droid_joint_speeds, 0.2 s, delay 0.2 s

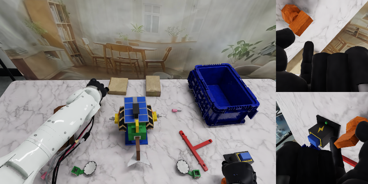R joints -127 -39 68 -125 -109 45 46, 263 -347 66, 4 -21 -98, -86 49 -14, 37, tips -22 -131 200, -8 -173 193, -30 -137 94, -13 -136 82, 2 -128 80. L joints 53 -71 -47 -61 93 1 -26, 629 188 75, 4 20 -98, 100 3 5, 27, tips -33 149 185, -22 174 181, -29 139 86, -18 136 76, 1 130 70. Camera 86 -10 715, 68 0 -73, -1 -100 0

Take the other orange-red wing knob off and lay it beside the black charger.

[-0.03, -0.21, 0.09, 0.12, -0.03, -0.14, -0.17, 0.70, 0.000, 0.000, 0.000, 0.000, 0.000, 0.000, 0.000, 0.000, 0.000, 0.000, 0.000, 0.000, 0.000, 0.000, 0.000, 0.00, 0.00, 0.00, 0.00, 0.00, 0.00, 0.00, 0.68, 0.000, 0.000, 0.000, 0.000, 0.000, 0.000, 0.000, 0.000, 0.000, 0.000, 0.000, 0.000, 0.000, 0.000, 0.000]
